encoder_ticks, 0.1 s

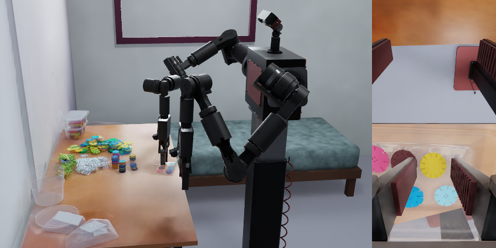R joints -23 89 49 -58 49 98 77, 430 2 22, 2 0 -100, -26 -97 -1, 38. L joints 50 71 -95 -114 -48 141 -50, 383 458 146, 4 -1 -100, 0 -100 1, 86. Camera 514 1776 855, -10 -93 -34, -99 11 0
1792,3059,2603,1385,2603,3158,2929,38,2614,2860,964,754,1503,3655,1483,86

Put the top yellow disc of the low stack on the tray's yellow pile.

1800,3054,2609,1375,2609,3174,2933,39,2614,2860,964,754,1503,3655,1483,86
